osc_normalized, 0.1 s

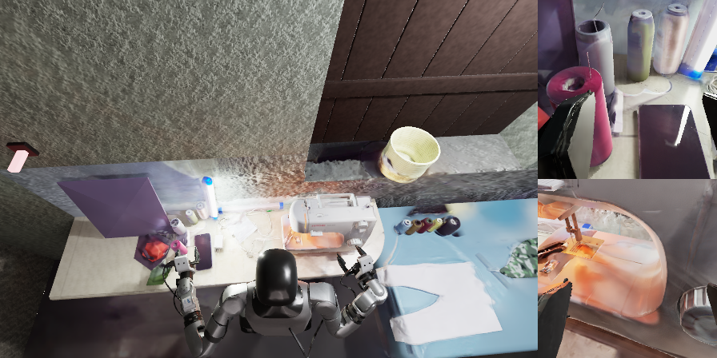R 170 -280 205, 89 38 -26, 38 -92 -4, 80. L 194 368 135, 95 19 -25, 20 -98 1, 63. Camera -91 40 1217, 50 -1 -86, 0 -100 1

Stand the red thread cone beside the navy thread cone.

[0.000, 0.000, 0.000, 0.000, 0.000, 0.000, -1.00, -0.006, 0.003, -0.002, -0.003, 0.004, 0.007, -0.59]
